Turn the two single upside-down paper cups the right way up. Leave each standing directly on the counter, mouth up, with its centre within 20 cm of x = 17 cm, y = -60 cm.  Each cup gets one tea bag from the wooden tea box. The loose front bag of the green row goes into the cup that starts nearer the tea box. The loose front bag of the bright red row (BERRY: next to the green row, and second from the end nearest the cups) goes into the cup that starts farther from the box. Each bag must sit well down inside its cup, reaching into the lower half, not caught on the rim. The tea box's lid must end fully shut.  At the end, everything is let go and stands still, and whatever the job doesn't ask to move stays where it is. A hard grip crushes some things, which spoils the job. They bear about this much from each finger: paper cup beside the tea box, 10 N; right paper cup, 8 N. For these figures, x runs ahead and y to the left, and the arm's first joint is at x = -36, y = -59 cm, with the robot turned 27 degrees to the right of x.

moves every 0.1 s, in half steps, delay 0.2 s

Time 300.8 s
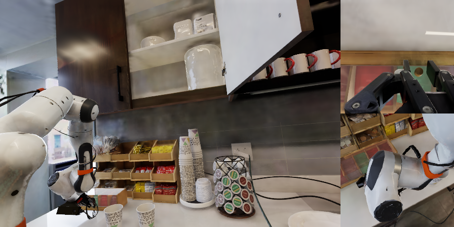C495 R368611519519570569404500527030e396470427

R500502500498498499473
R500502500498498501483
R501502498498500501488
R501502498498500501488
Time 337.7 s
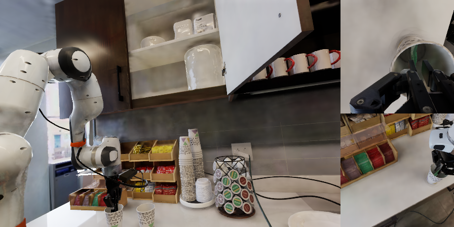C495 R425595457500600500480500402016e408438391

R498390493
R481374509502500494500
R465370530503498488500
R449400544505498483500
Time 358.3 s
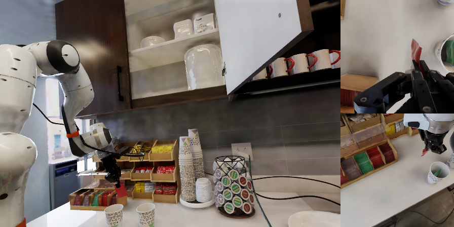C495 R426573478526596508481514403006e400433386

R551474470503496513495
R556474469503498513495
R558474470503498513495
R566474464502498515495
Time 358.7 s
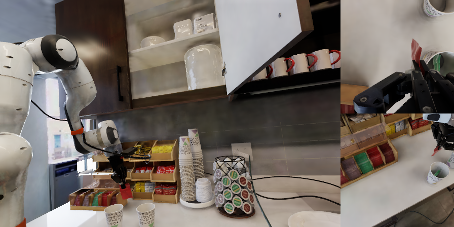C495 R435572470520598504480508402006e401432382

R557474474503498511495
R562472471503498511495
R565472466501498513495
R571472461501498513495
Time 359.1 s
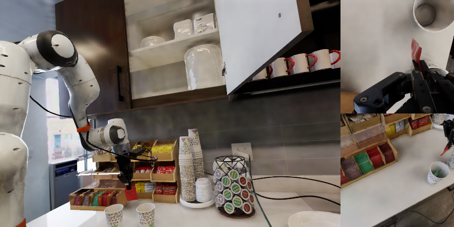C495 R443572463513599503479505402006e402432380

R562472471501498511495
R557472480504498509495
R551474489504498509495
R547474494504498509495
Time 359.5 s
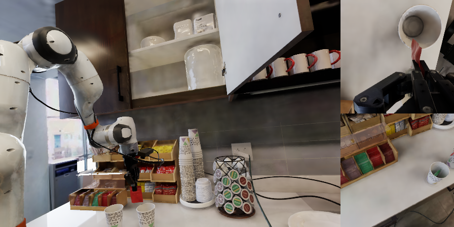C495 R452572455507600500479501402006e404431378

R544474499504498507495
R540474505505498505495
R535476507507498506495
R530476510507498506495
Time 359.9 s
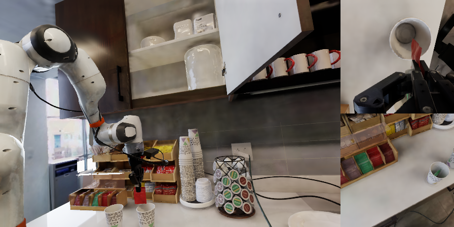C495 R457571450504600498479499402006e405431377

R530478510507498506495
R530478512505498503495
R532478513505498503495
R527480516507498504495
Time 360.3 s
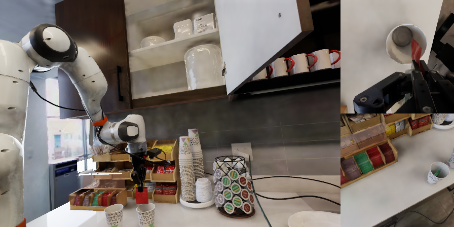C495 R459571448502600497480498402006e406431376

R524480519507498504495
R519482522507500504495
R517482523508500502495
R516482525508500502495
